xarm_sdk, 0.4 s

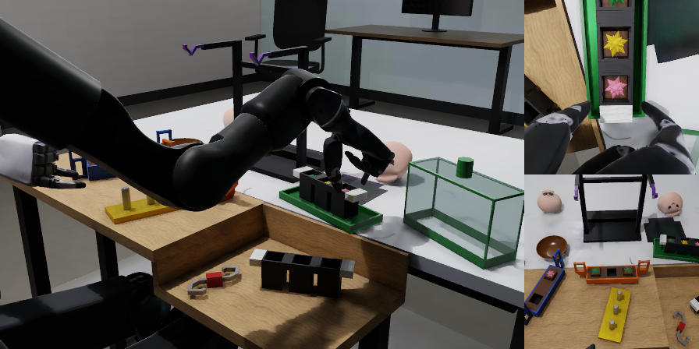R 590 -288 73, 5 14 -99, 98 -20 2, 50, tips -3 89 170, -5 155 186, -15 93 120, -33 96 122, -55 97 119. L 249 46 89, 90 -25 -35, -27 -96 0, 50, tips -1 103 160, -1 175 166, 8 104 106, 27 105 107, 46 109 110. Camera -155 -801 418, 67 66 -34, 70 -72 -1
right.set_servo_cartesian([590.5, -288.3, 73.0, 178.8, -8.7, 78.4])
right.set_gripper_position(489)
right.move_thumb(-3.4, 88.6, 170.1)
right.move_index(-5.2, 155.4, 185.9)
right.move_middle(-15.5, 92.8, 119.7)
right.move_ring(-33.3, 95.6, 122.1)
right.move_little(-54.7, 96.5, 119.4)
left.set_servo_cartesian([248.9, 46.0, 88.8, 179.6, -69.6, -15.1])
left.set_gripper_position(470)
left.move_thumb(-1.2, 103.3, 160.2)
left.move_index(-1.2, 175.4, 166.4)
left.move_middle(8.4, 103.8, 106.2)
left.move_ring(27.1, 104.9, 106.9)
left.move_little(45.7, 109.4, 109.6)

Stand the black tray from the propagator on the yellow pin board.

right.set_servo_cartesian([594.4, -281.1, 49.4, 179.2, -9.3, 78.8])
right.set_gripper_position(538)
right.move_thumb(-3.4, 88.8, 170.1)
right.move_index(-5.1, 155.3, 185.9)
left.set_servo_cartesian([248.8, 46.0, 88.5, 179.7, -69.6, -15.2])
left.set_gripper_position(514)
left.move_thumb(-1.1, 104.0, 160.1)
left.move_index(-1.1, 174.6, 166.5)
